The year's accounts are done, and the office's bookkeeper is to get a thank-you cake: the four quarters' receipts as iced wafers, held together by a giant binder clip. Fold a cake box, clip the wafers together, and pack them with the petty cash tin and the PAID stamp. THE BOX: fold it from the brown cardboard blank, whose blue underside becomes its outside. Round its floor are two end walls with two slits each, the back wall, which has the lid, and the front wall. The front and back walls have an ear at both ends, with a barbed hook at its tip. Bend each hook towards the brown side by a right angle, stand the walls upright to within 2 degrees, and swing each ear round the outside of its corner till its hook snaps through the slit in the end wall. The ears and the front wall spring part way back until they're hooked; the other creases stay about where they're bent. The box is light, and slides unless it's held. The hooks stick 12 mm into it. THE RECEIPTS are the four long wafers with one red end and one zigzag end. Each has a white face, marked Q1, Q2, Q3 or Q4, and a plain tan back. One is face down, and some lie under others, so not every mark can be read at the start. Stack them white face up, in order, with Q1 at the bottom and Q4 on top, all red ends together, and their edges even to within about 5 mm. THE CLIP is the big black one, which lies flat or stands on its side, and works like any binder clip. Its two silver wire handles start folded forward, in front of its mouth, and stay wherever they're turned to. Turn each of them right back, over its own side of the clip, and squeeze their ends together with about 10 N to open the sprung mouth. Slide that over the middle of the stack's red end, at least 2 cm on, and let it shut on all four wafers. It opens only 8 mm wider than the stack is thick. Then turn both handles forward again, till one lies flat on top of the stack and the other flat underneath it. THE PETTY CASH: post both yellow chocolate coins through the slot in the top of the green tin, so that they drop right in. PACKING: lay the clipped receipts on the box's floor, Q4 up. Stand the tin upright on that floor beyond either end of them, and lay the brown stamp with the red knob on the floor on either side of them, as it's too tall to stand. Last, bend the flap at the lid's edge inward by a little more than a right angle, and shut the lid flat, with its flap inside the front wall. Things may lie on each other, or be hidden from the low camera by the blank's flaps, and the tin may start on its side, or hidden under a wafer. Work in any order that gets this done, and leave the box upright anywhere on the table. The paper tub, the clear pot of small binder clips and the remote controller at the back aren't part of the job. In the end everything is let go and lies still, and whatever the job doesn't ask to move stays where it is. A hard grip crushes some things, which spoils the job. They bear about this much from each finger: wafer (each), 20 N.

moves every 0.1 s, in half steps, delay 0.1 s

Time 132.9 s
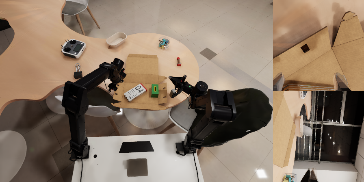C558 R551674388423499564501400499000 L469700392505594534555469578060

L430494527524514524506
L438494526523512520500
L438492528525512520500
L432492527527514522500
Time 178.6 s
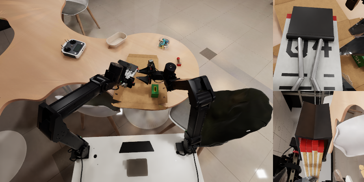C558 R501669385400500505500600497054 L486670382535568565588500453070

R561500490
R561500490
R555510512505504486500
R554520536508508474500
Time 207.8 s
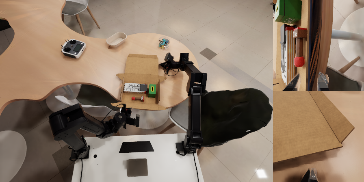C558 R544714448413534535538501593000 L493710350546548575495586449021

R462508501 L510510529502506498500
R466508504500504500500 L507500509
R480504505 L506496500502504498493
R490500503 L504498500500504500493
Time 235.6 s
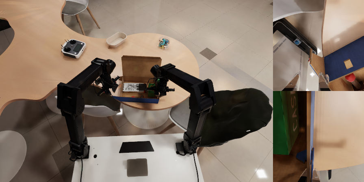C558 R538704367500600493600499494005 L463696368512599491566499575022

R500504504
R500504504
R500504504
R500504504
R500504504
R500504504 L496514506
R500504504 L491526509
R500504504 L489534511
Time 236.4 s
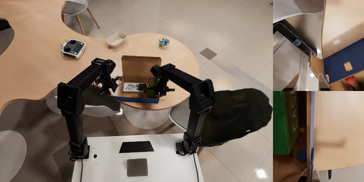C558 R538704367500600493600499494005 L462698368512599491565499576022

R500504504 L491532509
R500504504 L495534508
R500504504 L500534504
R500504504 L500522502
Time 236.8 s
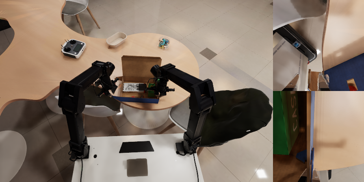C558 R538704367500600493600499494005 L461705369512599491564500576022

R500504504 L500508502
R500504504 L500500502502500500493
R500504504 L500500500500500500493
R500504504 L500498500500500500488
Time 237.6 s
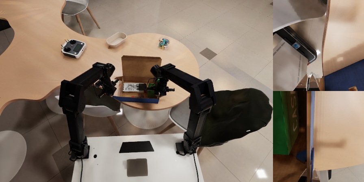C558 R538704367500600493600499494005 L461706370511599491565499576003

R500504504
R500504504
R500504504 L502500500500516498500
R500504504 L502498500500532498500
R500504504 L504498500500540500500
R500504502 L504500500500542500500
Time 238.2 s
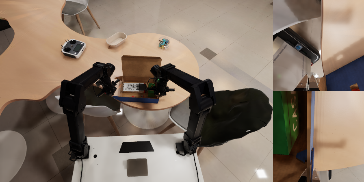C558 R538704367500600493600500494005 L461706370511599491574498567002

R502504502 L502500498500544500500
R502504500 L502500498500544500500
R502504500 L502500500500544500500
R502504500 L502500500500544500500
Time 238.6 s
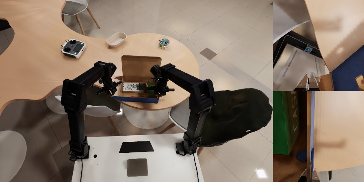C558 R538704367500600493600500494005 L461706370508599488589498546002

R502504500 L504500500500546500500
R502504500 L504500498500546500500
R502504500 L504500498500544500500
R502504500 L504500498500544500500
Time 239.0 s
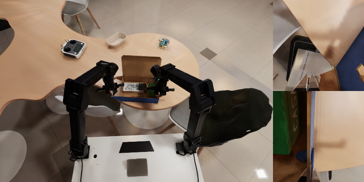C558 R538704367500600493600500494005 L462706370505599487598498520002

R502504500 L504500500500544500500
R502504500 L504500500502544500500
R502504502 L504500498502544500500
R502504502 L502500500500544500500
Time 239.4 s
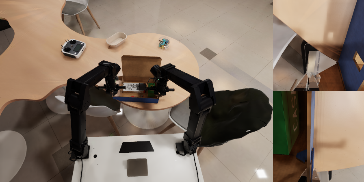C558 R538704367500600493600500494005 L463706369501599486600498494002

R502504500 L500500500500530500500
R502504500 L500500502500514500500
R502504500
R502504500
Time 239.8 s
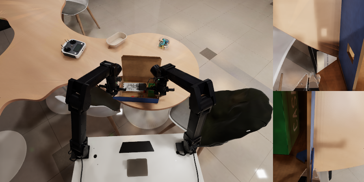C558 R538704367500600493600500494005 L463706369499599486598498482002

R502504500 L502500500500502500514
R502504502 L502500500500502500514
R502504500 L500500502500500500510
R502504500
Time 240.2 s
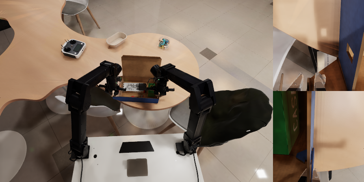C558 R538704367500600493600500494005 L463706369499599486598498481015

R502504500
R502504500
R502504500
R502504500 L500470500
R502504500 L500440500
R502504500 L498452498
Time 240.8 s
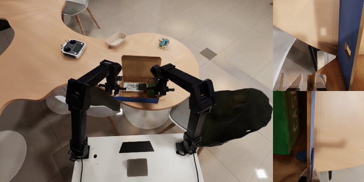C558 R538704367500600493600500494005 L463702370499599487598498481016

R502504500 L498478494
R502504500 L498496494
R502504500
R502504500
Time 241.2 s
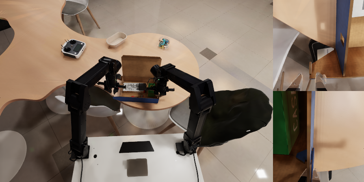C558 R538704367500600493600500494005 L463699369499599486598498481016

R502504500
R502504500
R502504500
R502504500
R502504500
R502504502
R502504500
R502504500
R502504500 L512498499502486500524
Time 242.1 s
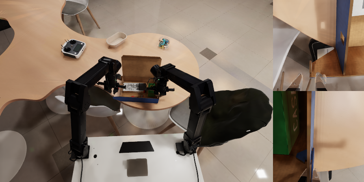C558 R538704367500600493600500494005 L463699369499599486598498481016

R502504500 L522496496502470500524
R502504500 L530496494504460498537
R502504500 L532496494504458498525
R502504500 L532496496504456500525
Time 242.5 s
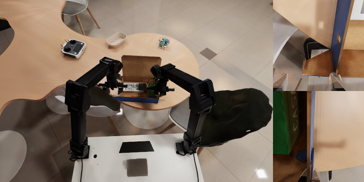C558 R538704367500600493600500494005 L467698368501599488600499501062

R502504500 L532496496504456500514
R502504500 L530496496504456500507
R502504500 L530496496504456500500
R502504500 L530496496504456500500
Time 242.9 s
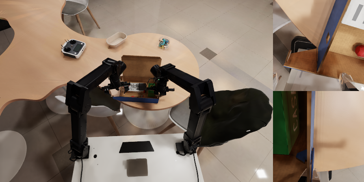C558 R538704367500600493600500494005 L472697367503600491596499527075

R502504502 L530496494504456500500
R502504500 L520512497504470500500
R502504500 L510530501502486500500
R502504500 L504540506
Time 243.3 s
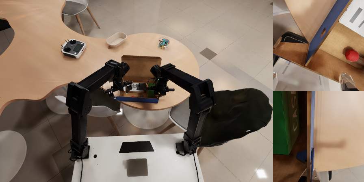C558 R538704367500600493600500494005 L476699365504600493590499544075

R502504502 L502540506
R502504502 L502530506
R502504500 L497516508502506500500
R502504500 L495506512502516500500
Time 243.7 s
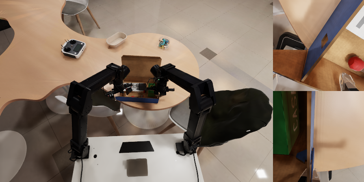C558 R538704367500600493600500494005 L477703366505600494590499544075

R502504500 L493506514500524500493
R502504500 L493504516500526502493
R502504500 L493504514500528502489
R502504500 L495504514502528502492
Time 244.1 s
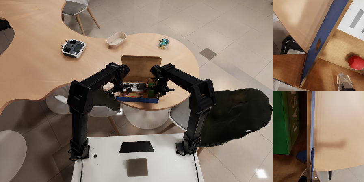C558 R538704367500600493600500494005 L476704367504600492595499530066

R502504500 L497504518502528500487
R502504500 L499504520502528500491
R502504500 L499504518504530500486
R502504500 L499504516504530500486
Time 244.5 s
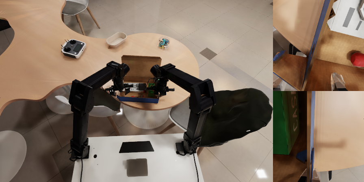C558 R537704367500600493600500494005 L475704369503600492599498513050

R502504500 L499504516504528500486
R502504500 L501504516502528500486
R502504500 L501504516502522500486
R502504500 L505504516504516498486
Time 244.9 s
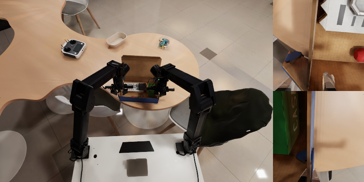C558 R537704367500600494600500494005 L474704370501600491600499498028

R502504500 L505504514504508498486
R502504500 L505504512504504498486
R502504500 L507504513504502498489
R502504500 L507504511504502498492
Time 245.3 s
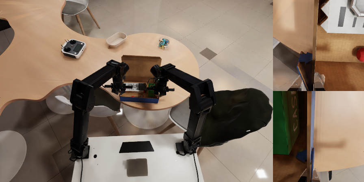C558 R537704367500600494600500494005 L474704371501600491600498495008

R502504500 L503504510504502500494
R502504500 L501504510
R502504500 L501504508
R502504500 L501504508
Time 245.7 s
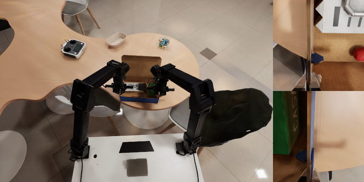C558 R537704367500600494600500494005 L474704371501600491600498494005

R502504500 L502502506
R502504500 L502502506
R502504500 L502502506
R502504500 L502502506
R502504500 L502502506
R502504500 L502502506
R502504500 L502502506
R502504500 L502502506
R502504500 L502502506
R502504500 L502502506
R502504500 L502502506
R502504500 L502502506
R502504500 L502502506
R502504500498500500519 L502502506502500500520
R502504500498500500519 L502502506502500500520
R504502494496500500513 L500500498498500500514
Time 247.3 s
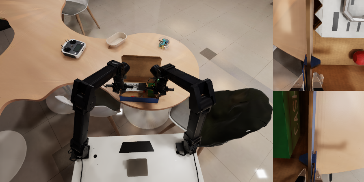C558 R537705369499600496600501493022 L475705374502600495600498494022

R507496484494500498500 L493492483494500502500
R507496486 L495494484494500502500
R505496490 L497494488
R502496496 L499496492
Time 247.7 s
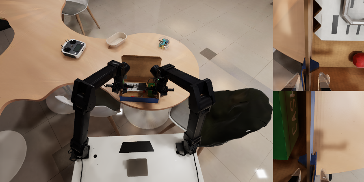C558 R538705368500600493600499493023 L474705372501600493600499494023

R500476498 L500476496
R500456498 L500456498
R500444498 L500444498
R502444498 L498444496
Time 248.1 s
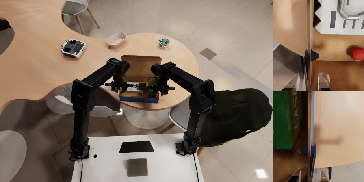C558 R538698368500600494600500493023 L475698372501600493600499494023

R511468513508488503500 L491468511506512494500
R520490528518474505500 L484490529517526491500
R523504542524466508500 L483506543523534488500
R523506548528464508500 L484508551525536486500
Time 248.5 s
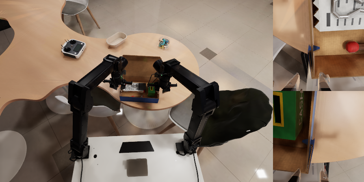C558 R540695371496600501600504505023 L472694376505600500598495482023

R521504550529464510500 L488506551527538486500
R518502551529462510500 L488504551527538486500
R516502551529462510500 L488502551527538486500
R516502551529462510500 L488502551527538484500
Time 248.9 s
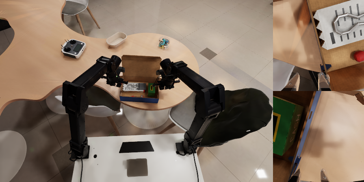C558 R545696379489598516596506527023 L469696384515598513592491461023

R516502551529462512500 L488502551529538484500
R514502551529462512500 L490502551529538486500
R515500549529460512500 L492500552529538486500
R513498549529460510500 L492500552529538486500
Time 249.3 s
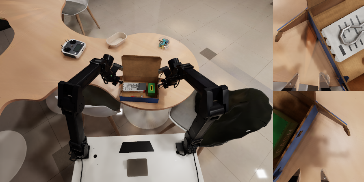C558 R550698387478594527587507548023 L465697392527594523580491441023

R506498534522474508500 L498500534519526489500
R504500530518476507500 L498502530517524491500
R504504528516476507500 L496506528517524491500
R508504531518476507500 L498506530517524489500
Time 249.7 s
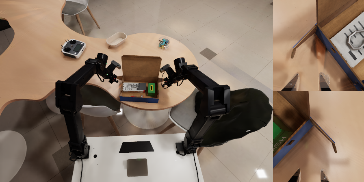C558 R552698393469589533579505561023 L464697398537589528569494428023

R502502522514484505500 L498504522511516493500
R499502518512486505500 L503504518510514495500
R499502518510486507500 L503502518511514493500
R501502518510486507500 L502500522511516493500
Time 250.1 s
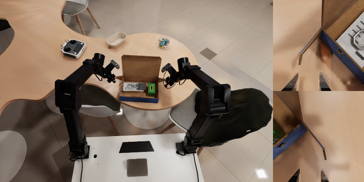C558 R554698396464586536573502568023 L462697401542586530563496422023

R503502520510486505500 L499504520511514493500
R500498522512486505500 L499502520511514493500
R501498520512486505500 L501500518511514493500
R499496516510490505500 L503502512506510494500
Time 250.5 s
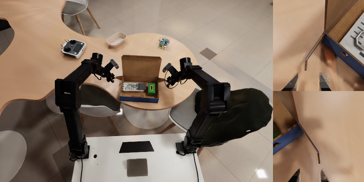C558 R555699398460584537568501573023 L461698404547583530557498418023

R495496510506494504500 L505498510506506496500
R493496508 L507498509
R493498508 L508498507
R493498508 L506498504
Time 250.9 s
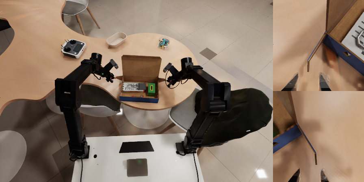C558 R555699399458583537567500574023 L461698404548582531556499417023

R493498508 L506500504
R496496506 L506500504
R498498504 L504502502
hold
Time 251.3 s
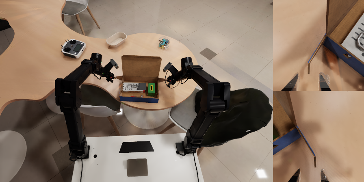C558 R555698400457582538566500575023 L462698405549582531555499417023

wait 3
R493514508500496500500 L506512506
R489526517500494500500 L511526511
R491538513500490500500 L507538509498500500500
R493540508500490500500 L504540506500502502500
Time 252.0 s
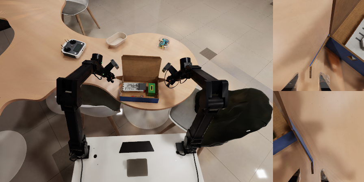C558 R553703402456582536564500577023 L462702407549581531555499416023

R496526502502492500500 L502528500
R498512498 L500512500
R500502498500498500494 L500502500500500500493
R500502498498500500494 L498502500500500500493
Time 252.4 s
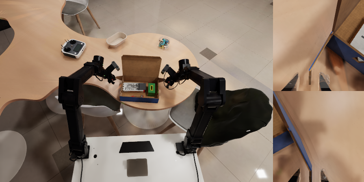C558 R553706403454582536561499579021 L463705407549582531554499416021

R500502496498500500488 L498502500500500500488
R500502496498500500490 L500502500500500500489
R500502496498500500492 L500502498498500500492
R500502496498500500495 L500502498498500500495
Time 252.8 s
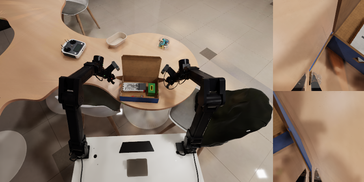C558 R553706403454582535561500579005 L463705407549581531554499416002

R500500498500500500495
hold
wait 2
R500500498500516500504 L498502498500484502499
R498500498500532500500 L500502498498468500499
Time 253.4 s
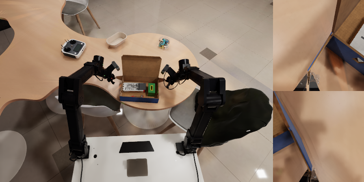C558 R553706402455582536562500578003 L463705407549581532555499417002

R500500502500544500500 L498502500498458502499
R502500506500548500500 L498502502498454502499
R502500506500548500500 L498502502498454500499
R500500506500548500500 L500502502500454500499
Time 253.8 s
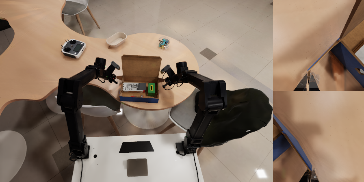C558 R552706401466582546581500559003 L463705407539582542574499433002

R500500506500548500500 L498502502500454500499
R500500506500548500500 L498502502500454500499
R500500504500548500500 L498502502498454500499
R500500504500548500500 L498502502498454500499
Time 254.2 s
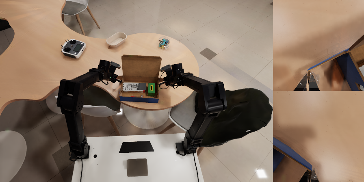C558 R552706402481582554594500534003 L464705407526582551589499455002

R500502502500548500500 L498502500498454500499
R500500502500546500500 L498502498500454500499
R502500504502546500500 L498502498500454500499
R502500506502548500500 L500502500500454500499
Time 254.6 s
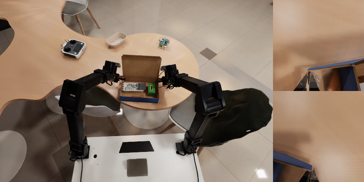C558 R551706402496582557600500507003 L464705407512582556598499480002

R500500506500548500500 L498502502498454500499
R498500504500548500500 L498502502498454500499
R500502502500530500500 L496502498500470500499
R500502502502514500500 L494502498500486500499
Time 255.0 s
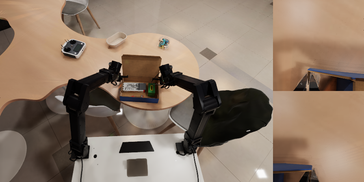C558 R551706402511582556598500482003 L465705408498582557600500505002

L496502498
L496502500
R502500502500504498514 L496502500500496500515
R502500502500504498513 L496502498500496500515
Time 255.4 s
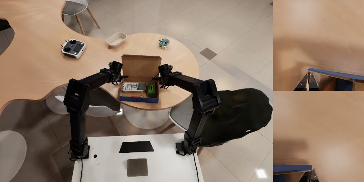C558 R551706402511582556598500481006 L465705407497582557600499506005

R502500502502502498510 L496502500500498500511
R504494506 L498496504
R504494506 L500496504
R504496502 L500496504
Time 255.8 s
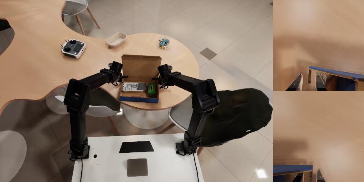C558 R551707402511582555598500480015 L465706407497583556600499506016

R504496502 L500496504
R502468502 L500466502
R502438500 L500436502
R500446500 L498446500
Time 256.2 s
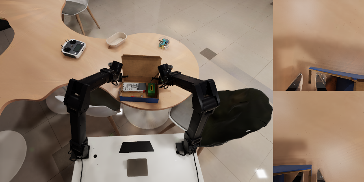C558 R551702403512582556598500480015 L465702407497583556600499507016

R500478496 L498472498
R501504492 L496500494
R500504494 L498500496
R500502496
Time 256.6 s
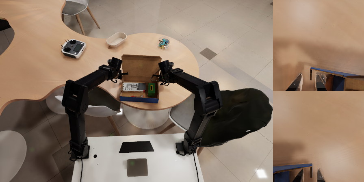C558 R551698403512581557598500479015 L465698408497582557600499507016

R500502496
hold
hold
hold
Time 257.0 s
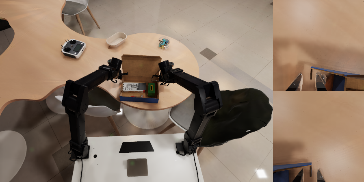C558 R551699402513582556598499480015 L465698407497582557600500507016

R506500504504486502500 L494498506506514496500
R509500509510470505500 L487496513512528495500
R513496515516462507495 L488494521517538493495
R511492521518458507495 L492492526519542491495
R502492524520456505495 L504492524517544491495
